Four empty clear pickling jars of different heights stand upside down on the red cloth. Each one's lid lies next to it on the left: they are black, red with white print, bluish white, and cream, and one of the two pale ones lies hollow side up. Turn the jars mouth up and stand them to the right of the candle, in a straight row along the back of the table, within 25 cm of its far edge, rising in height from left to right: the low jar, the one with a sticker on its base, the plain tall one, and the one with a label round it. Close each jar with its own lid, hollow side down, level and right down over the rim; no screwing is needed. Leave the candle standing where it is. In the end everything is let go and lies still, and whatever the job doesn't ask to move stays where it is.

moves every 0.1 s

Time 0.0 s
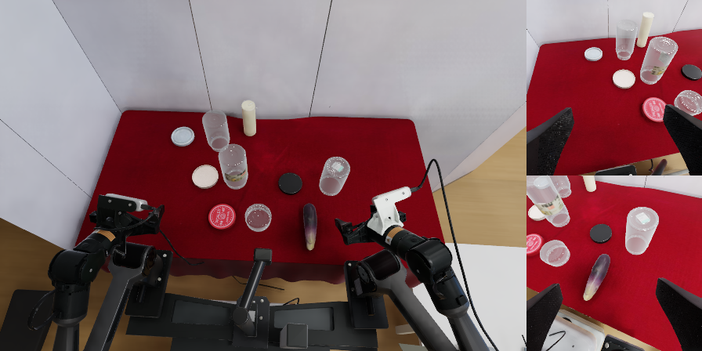C559 R555681331467568565592508539101 L420675335519558579598496480100

L504500506498500496500
L508500513496500492500
L516501524493498486500
L522502532491497482500
L529505542487496480500
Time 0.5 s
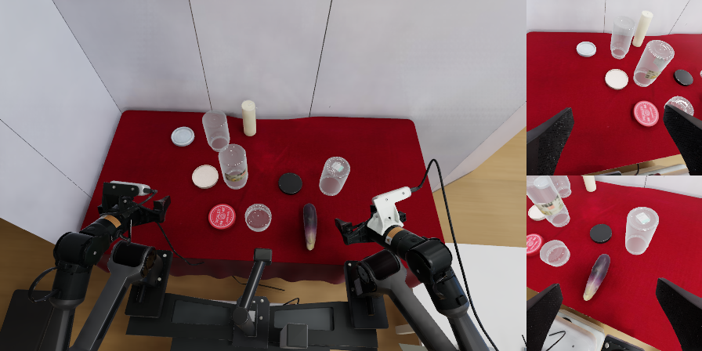C559 R555681331467568565592508539101 L423675340523562575597485482100

L536507548484496479500
L541509551483497483500
L544508552483498488500
L546508553486501496500
L546510554488504502500
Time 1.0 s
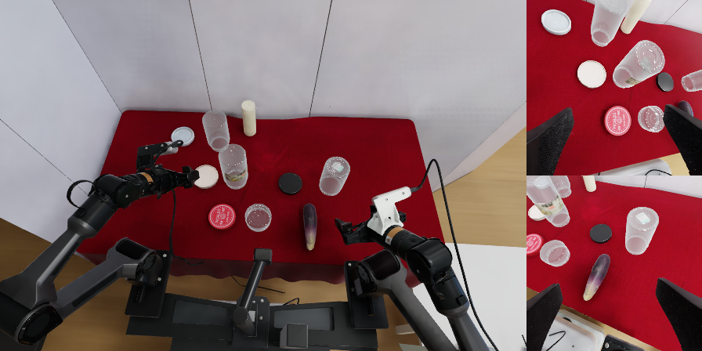C559 R555681331467568565592508539101 L440680359533576556593464493100

L549513553491509508500
L550515552493513513500
L550517548496517517500
L549519546498519519500
L541518538499518519500
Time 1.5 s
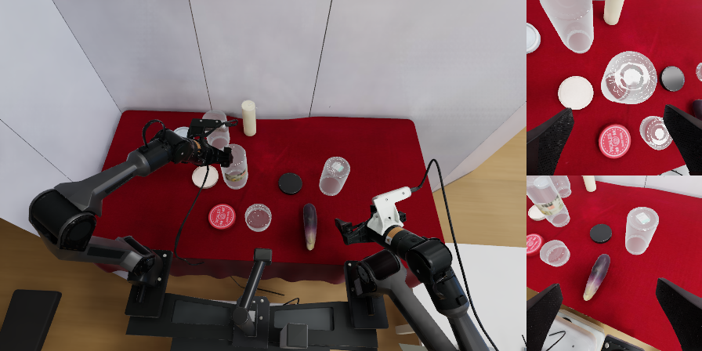C559 R555681331467568565592508539101 L462689381525588541596484476100

L534517530500517518500
L523515520500513514500
L515513514500509510500
L508508507500505505500
L504504503500503502500
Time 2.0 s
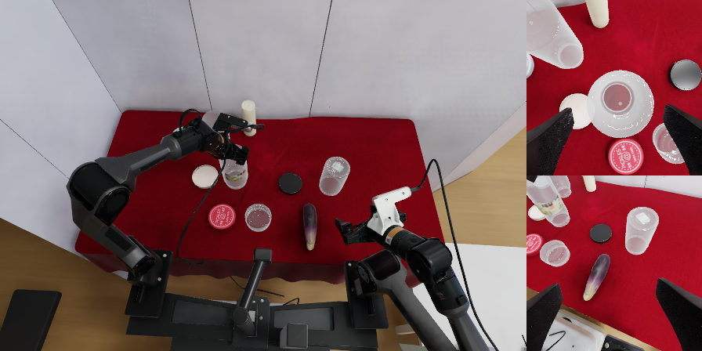C559 R555681331467568565592508539101 L470695388517591538593498463100

L503501500
L503500500
L503500500
L503500500
L503499500
L502499500
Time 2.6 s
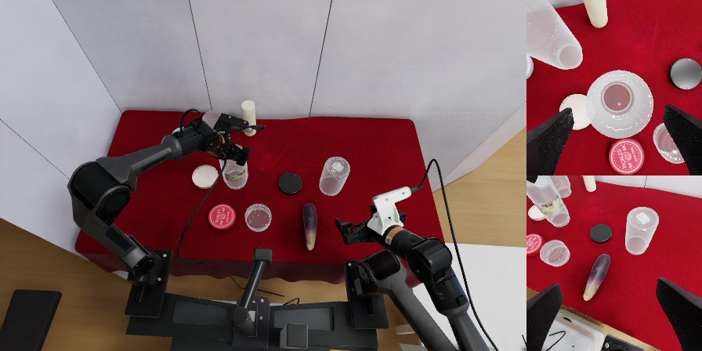C559 R555681331467568565592508539101 L470695388517591537592499462100

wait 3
L501507500500501501500
L502513500
L502522503
L500529505
L500530505
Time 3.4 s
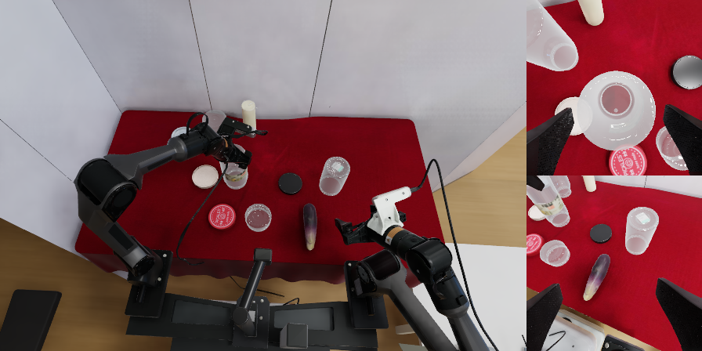C559 R555681331467568565592508539101 L472701388517591537591500459100

L499529506
L498523505
L498518505
L497511503
L496506502
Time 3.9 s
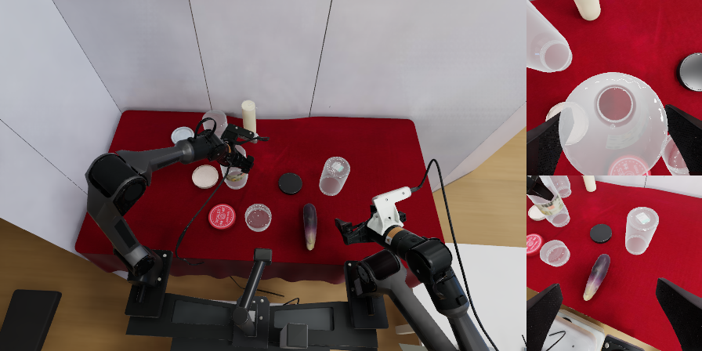C559 R555681331467568565592508539101 L473708390517591537591500458100

L496504501
L496503500
L495503500
L495503500
L496502500
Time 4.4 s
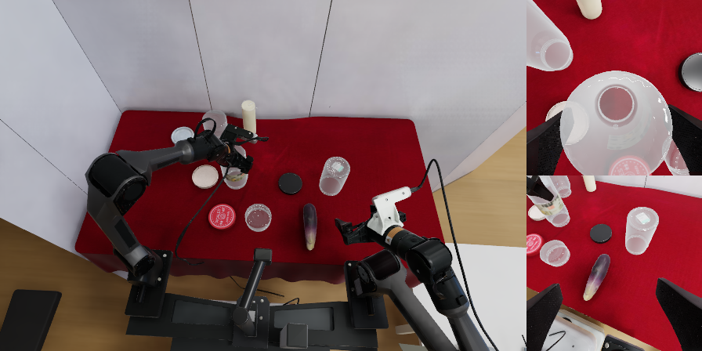C559 R555681331467568565592508539101 L472709390516591537591500459100

L498501500
hold
hold
hold
L500499500501500500475
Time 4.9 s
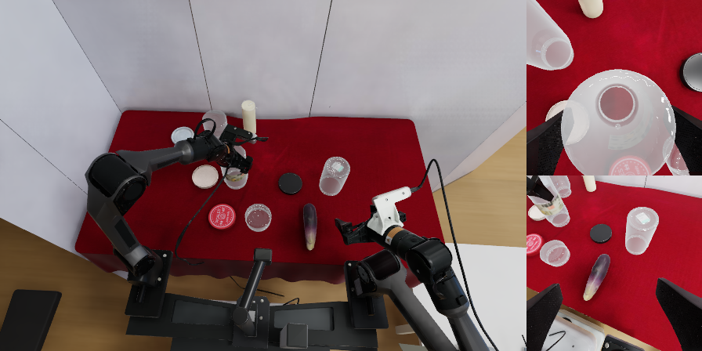C559 R555681331467568565592508539101 L472709390516591537592500460094

L500499500501500500475
L500499500500500500487
L500500500500500500489
L500500500500500500489
L501499500500500500489
R498497504498503502500 L500491500
R496495507496507505500 L500483500500500499490
R493490515492512509500 L504479503496497494490
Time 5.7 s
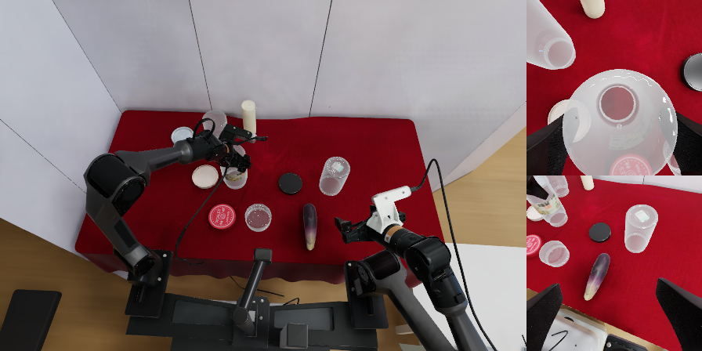C559 R555681332468570564593511535101 L471708390516591537592500460087

R490485522490516513500 L509477505493494488490
R488482531488520517500 L515477508489490481490
R488481537486522520500 L519476509486488477490
R488482543485523524500 L524475511483487474490
R488482547485522526500 L526476511481487472490
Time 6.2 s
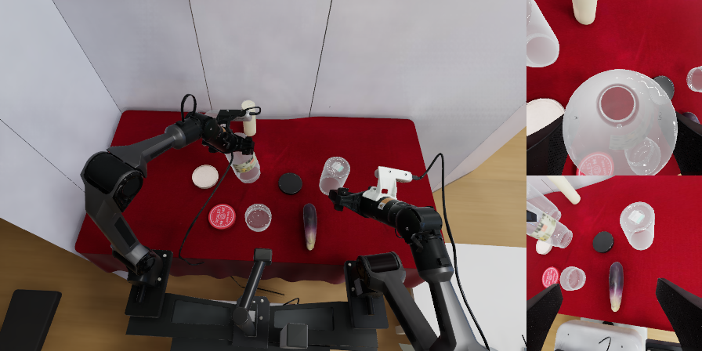C559 R551676345467574559592539502101 L477698394536590526593469478087

R488482551485519528500 L528477511480487471490
R490483553485519529500 L529476512480487470490
R492485556485518530500 L531475513480487469490
R493486557486516530500 L531473514480488469490
R494487559486515532500 L532472515480489468490
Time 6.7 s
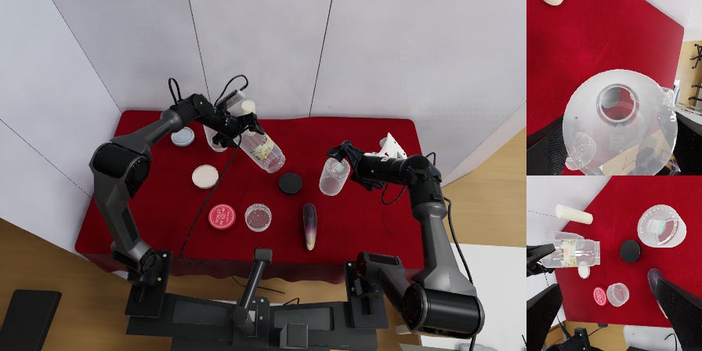C559 R548670366451569553566569470101 L488690400565575513574434511087

R495487559486514533500 L532471515480490467490
R495488558487512534500 L532470517481491467490
R495489558487510535500 L533468518481491467490
R495488557489508535500 L533466519482492467490
R496488557490507535500 L533464520482492467490
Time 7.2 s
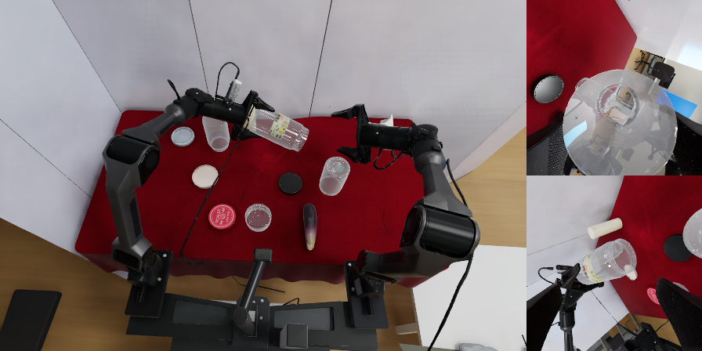C559 R548668389433553552526582449101 L499682408587549510542418539087

R497489550492505532500 L530466519484493470490
R499490543494504528500 L527468516485494473490
R492493529497502519500 L522473511489496478490
R485496518499500511500 L519477507491498483490
R488497509500499505500 L514482501495500489490
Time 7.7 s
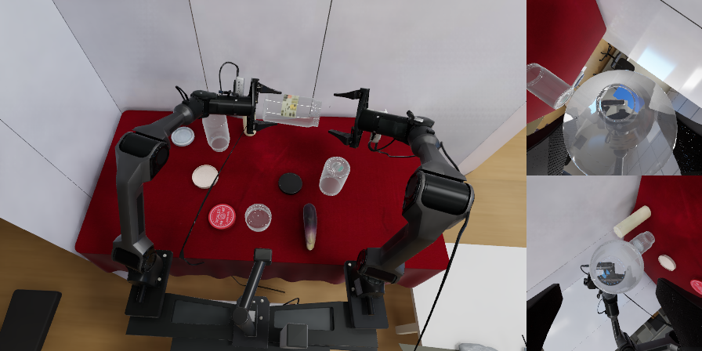C559 R546667405422533553494581442101 L508674416596523515509420559087

R492498504 L510486498498502493490
R498498503 L507489495500502495490
R499499503 L506490495500503496490
R499499503 L506491495500503496490
R499499502 L506492494500503497490
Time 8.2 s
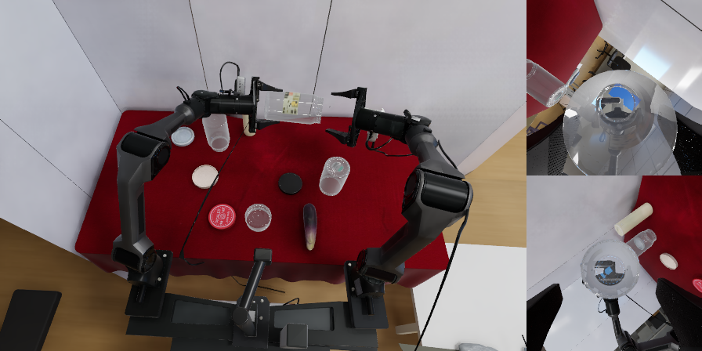C559 R545667406422532553494581442101 L509673416597520515507421561087

R499498502 L505493495500502497490
R500499501 L503495497
L501497499
hold
hold
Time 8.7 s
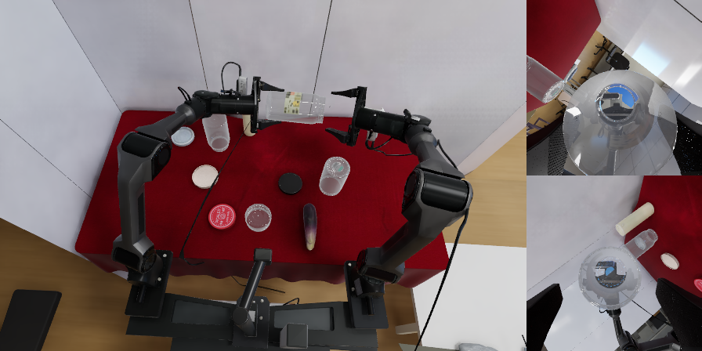C559 R545666406421532553494581442101 L510671415597518514506421561087

hold
R493501502
R486503504
R478505507
R475506509
R475506510
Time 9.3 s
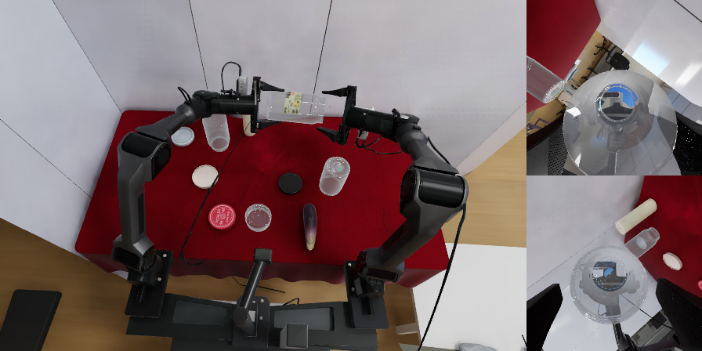C559 R537668409421532553494581442101 L510671415597518514506421561087

R477505510501500500500
R482504508
R486503506
R492501504
R496500503
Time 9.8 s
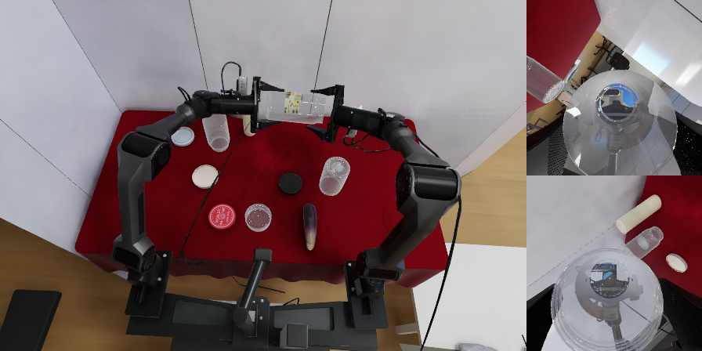C559 R531669411421531553494582443101 L510671415597518514506421561087

hold
hold
hold
hold
R500500500500500500474
R500500500500500500474
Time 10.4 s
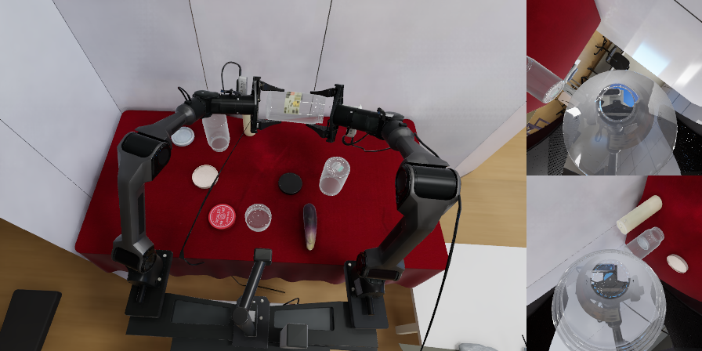C559 R531669412421531553494582443089 L510671415597518514506421561087

R500500500500500500486
R500500500500500500488
R500500500500500500488
R500500500500500500488
L500500500500500500514
L500500500500500500514
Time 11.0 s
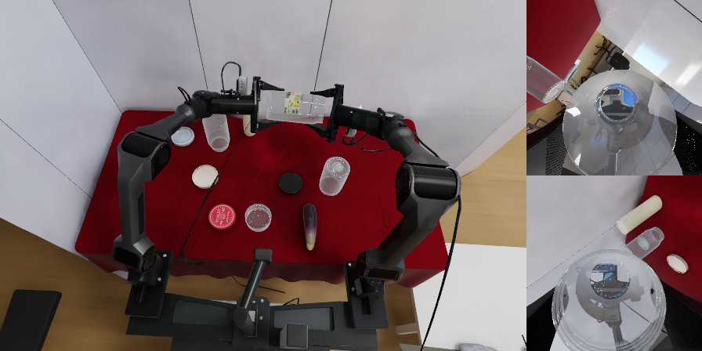C559 R531669412421531553494582443088 L510671415598517514506421561094

L500500500500500500510
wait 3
R509500500 L490500500
R518501500 L480499501
R528505500500500495490 L469500500502501504500
R535509501501499489490 L460503500504502509500
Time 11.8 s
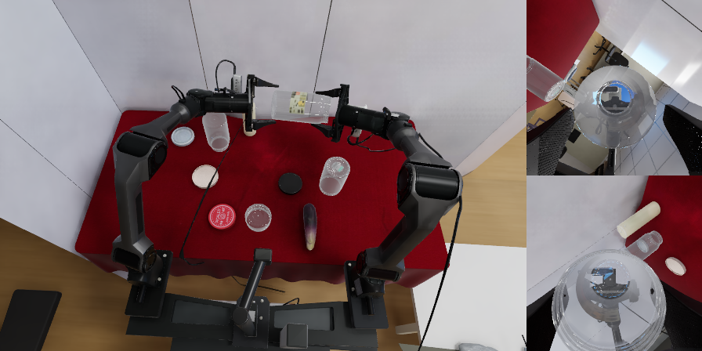C559 R536670412422533554496582444088 L504670416597518514506420559100

R541516502501498480490 L458510499510504518500
R545521502500497474490 L458516499514505525500
R550526503500497470490 L457519501517505531500
R554529503499497468490 L458519502518506533500
R557530505499498467490 L456521504518506534500
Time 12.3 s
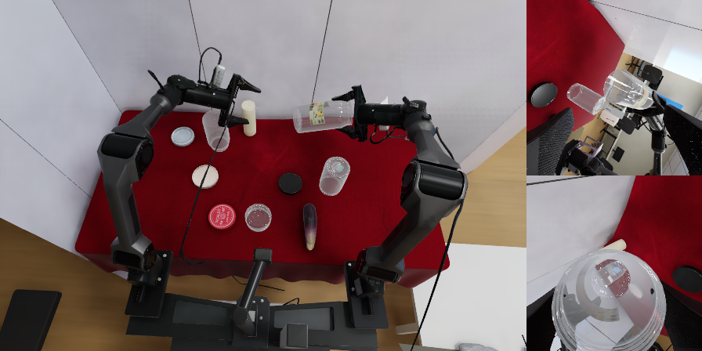C559 R554678413436558551529579445088 L487675417587547514539416539100

R560531506499498466490 L455522506517506534500
R562531506499498465490 L455523506517506535500
R564530507499499465490 L456523507517507535500
R566529507499499466490 L457522509517507536500
R567528507499499466490 L458522510517507536500
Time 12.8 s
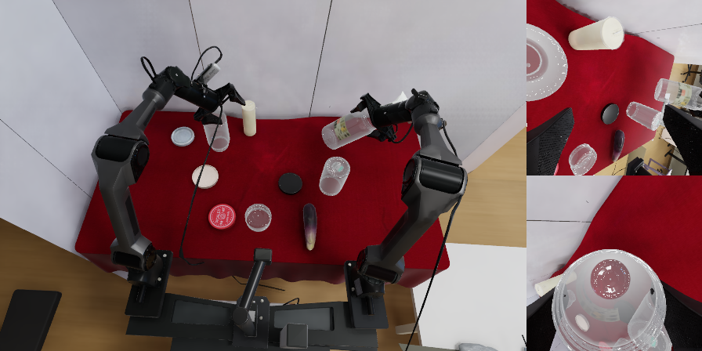C559 R574688415463581546561558447088 L471683419563575519573434517100

R569527506498498466490 L460521512517507536500
R570526506498498466490 L462519513517507536500
R570524506498498468490 L466520513516506535500
R569521506498498469490 L469520512515506535500
R562517505498499473490 L477517511513505530500
